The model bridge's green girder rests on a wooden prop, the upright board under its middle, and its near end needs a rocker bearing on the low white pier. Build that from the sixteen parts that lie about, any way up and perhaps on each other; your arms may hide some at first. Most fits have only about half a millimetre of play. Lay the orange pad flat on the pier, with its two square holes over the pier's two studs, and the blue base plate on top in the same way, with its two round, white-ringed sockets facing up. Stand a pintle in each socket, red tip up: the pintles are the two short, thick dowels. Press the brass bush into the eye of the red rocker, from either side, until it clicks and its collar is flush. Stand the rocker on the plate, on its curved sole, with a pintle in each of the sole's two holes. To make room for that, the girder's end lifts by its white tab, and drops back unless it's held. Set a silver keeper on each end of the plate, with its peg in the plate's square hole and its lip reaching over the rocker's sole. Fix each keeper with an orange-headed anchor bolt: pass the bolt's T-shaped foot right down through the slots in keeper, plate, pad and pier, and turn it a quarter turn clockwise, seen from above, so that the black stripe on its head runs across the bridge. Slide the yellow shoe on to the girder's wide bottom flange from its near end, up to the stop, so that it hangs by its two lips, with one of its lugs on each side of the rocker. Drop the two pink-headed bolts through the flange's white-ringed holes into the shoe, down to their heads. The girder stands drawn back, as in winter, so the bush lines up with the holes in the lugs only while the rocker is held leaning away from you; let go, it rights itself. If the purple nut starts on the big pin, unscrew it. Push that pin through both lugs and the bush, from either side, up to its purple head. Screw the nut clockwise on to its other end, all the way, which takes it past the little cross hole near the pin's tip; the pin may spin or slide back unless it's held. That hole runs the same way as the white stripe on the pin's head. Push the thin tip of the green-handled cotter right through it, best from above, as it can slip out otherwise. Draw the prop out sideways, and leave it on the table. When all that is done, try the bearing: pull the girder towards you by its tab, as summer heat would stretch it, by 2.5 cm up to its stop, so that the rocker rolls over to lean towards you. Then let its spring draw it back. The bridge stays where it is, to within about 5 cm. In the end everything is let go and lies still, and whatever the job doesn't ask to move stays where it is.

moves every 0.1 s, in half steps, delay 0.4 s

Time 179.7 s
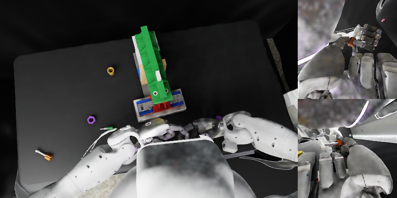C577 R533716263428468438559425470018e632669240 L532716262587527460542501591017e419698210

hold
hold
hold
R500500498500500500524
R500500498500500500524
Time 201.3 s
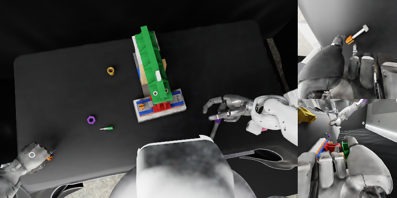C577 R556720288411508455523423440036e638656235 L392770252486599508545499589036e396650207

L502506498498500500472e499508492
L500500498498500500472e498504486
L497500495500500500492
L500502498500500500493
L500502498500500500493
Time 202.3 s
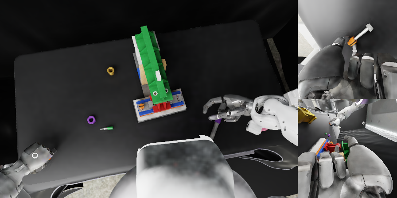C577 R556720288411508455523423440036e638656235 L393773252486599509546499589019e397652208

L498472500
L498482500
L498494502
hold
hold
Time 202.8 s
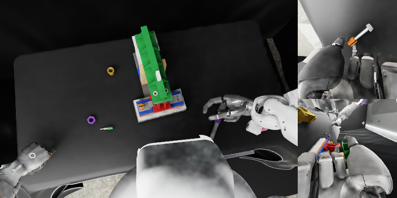C577 R556720288411508455523423440036e638656235 L393767252486599508546499589019e396650200

hold
L502498502498498500490e500500498
L509498509498494498490e500500502
L517498523497488495490e500500510
L527498532493482491490e500502516
L539498536492478489490e499502518
L553498534488476486490e501502522
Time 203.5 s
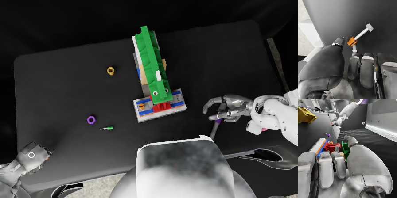C577 R556720288411508455523423440036e638656235 L393765252486599507544500590019e396650197

L567496537483474481490e500504526
L582494535479474477490e502506529
L599494525474476472490e504508529
L615488517469476467490e503510531
L630480508465480462490e505512531
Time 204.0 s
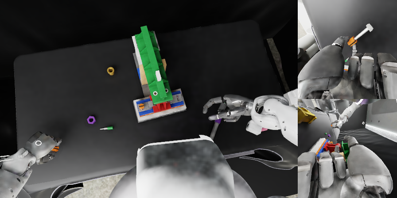C577 R556720288411508455523423440036e638656235 L404764261496600497526504597019e396650202

L638472499464484460490e505514531
L644462487460488459490e508516529
L645450479458494457490e508518528
L642440473458498457490e508520526
L632430469460502458490e509518524
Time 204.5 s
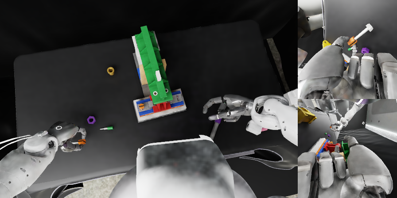C577 R556720288411508455523423440037e638656235 L435760267530591472508527596019e397653210

L616426467462504460490e509518522
L600424469465506464490e507516517
L581430472470508469490e508516515
L562440475476506472490e506512511
L541454480483504479490e505508507
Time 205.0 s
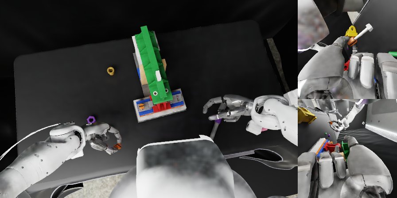C577 R556720288411508455523423440037e638656235 L473744260561555444522557579019e399657217

L522472491492504489490e502504502
L509488497e502502502
hold
hold
hold
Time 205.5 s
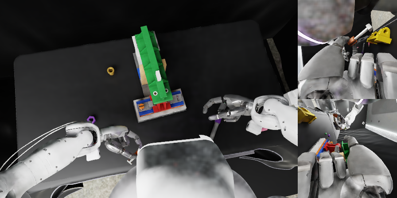C577 R556720288411508455523423440037e638656235 L490729254568525431541565564019e401660220

hold
R492504499502498500500e497504504
R467514493511492496500e491510517
R433526488523484493500e483518534
R405528484535478493500e474526549
R387522473545472495500e465526559
R376514465553466500500e457524568
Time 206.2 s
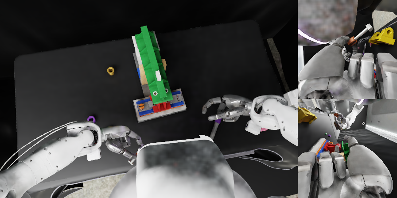C577 R554721287412510454523424439037e637657236 L491728253568523430542565563019e401661220

R371502456560460505500e448518573
R375488445563458510500e443510572
R388478438562460516500e441502568
R407472433556460521500e444496560
R427472434545464521500e450492551
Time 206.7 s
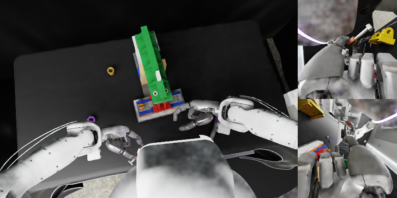C577 R526728280426535442539452421037e629663250 L491727253568523430542565563019e401661220

R449478448534472517500e460492536
R473486468521482511500e477494521
R492494487508494503500e493496507
hold
hold
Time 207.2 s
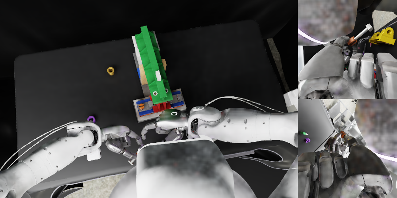C577 R501723263440555442570501428037e615663265 L491727253568523430542565563019e401661220

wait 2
R495506495
R489510490
R490510488
R491510491
R491508493
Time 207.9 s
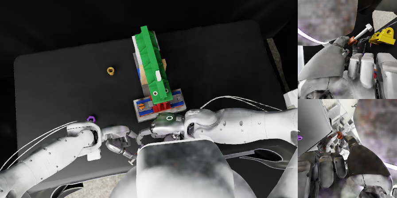C577 R499722260441557443573508432037e613662268 L491727253568523430542565563019e401661220

R491506493
R493506493
R495506493
R495506493
R495506493
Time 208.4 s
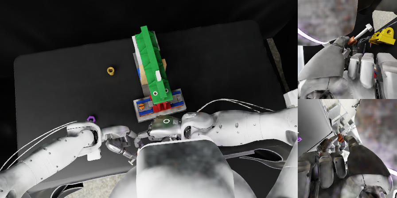C577 R496724258441557443573508432037e610664269 L491727253568523430542565563019e401661220

R495506495
R495504495
R495504495
R497504495
R497504495
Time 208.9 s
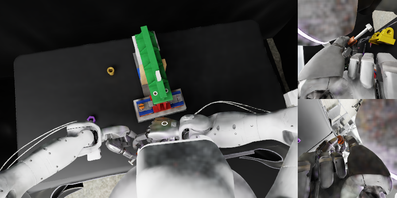C577 R495726256441557443573508432037e609666269 L491727253568523430542565563019e401661220

R497504495
R495504495
R495504495
R495504495
R495506495
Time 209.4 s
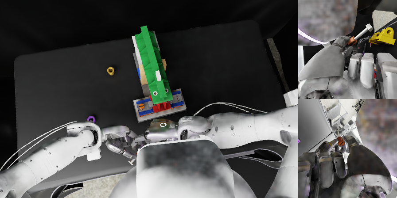C577 R494727255441557443573508432037e608667270 L491727253568523430542565563019e401661220

R497504495
R498502498500500500472
R500500500500500500472
R500500500500500500492
R500500500500500500495
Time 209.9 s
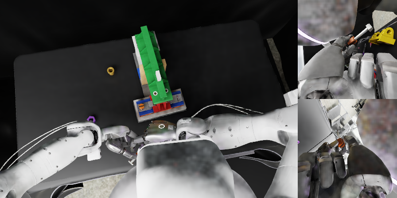C577 R492728254441557443573508432037e606668270 L491727253568523430542565563019e401661220

R500500500500500500495
R500500500500500500495
R500500500500500500505
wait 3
L500500500500500500522
L500500500500500500522
L500502500500500500513
hold
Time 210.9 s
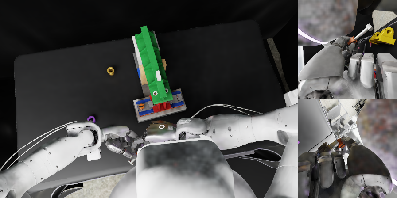C577 R492728254441557443573508432018e606668270 L491727253568523430542565563019e401661220

hold
hold
hold
hold
hold
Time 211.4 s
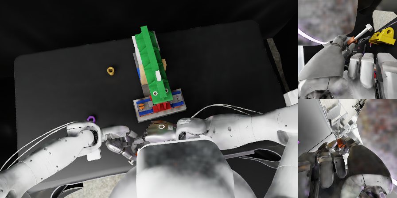C577 R492728254441557443573508432018e606668270 L491728253568523430542565563036e401661221

hold
hold
L488496514e500496502
L464488537e499490504
L462484539e499490504
L483490518e500494502
L497496504
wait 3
R500488500
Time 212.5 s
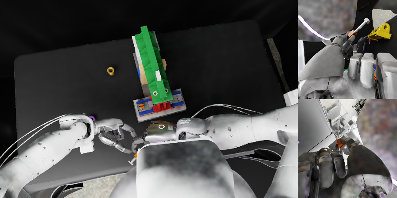C577 R492728254441557443573508432017e606668270 L485726260568524430542565563036e401659221

R500476500
R500472502
R500472500
R500472500
R500482502
R500496502
hold
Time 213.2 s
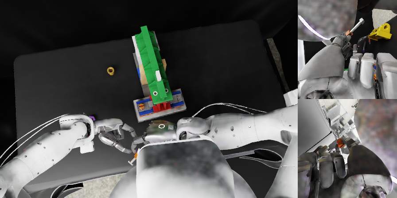C577 R492723254441557443573507432017e608666270 L485725260568523430542565563036e401659221

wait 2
R505506505501500496500e500492502
R523524520506504485500e501470508
R549542540514510472500e502442514
R573552564520516463500e502420512
R596552587523522457500e505408509
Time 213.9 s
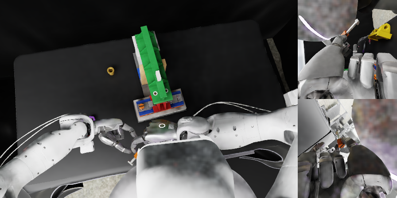C577 R493721254442558443573507432017e609662270 L485725260568523430542565563036e401659221

R614540602527528458500e506402499
R623524608526530459500e507404491
R620510601524530463500e506416485
R599496582520524473500e507434483
R559492549512514486500e504462486
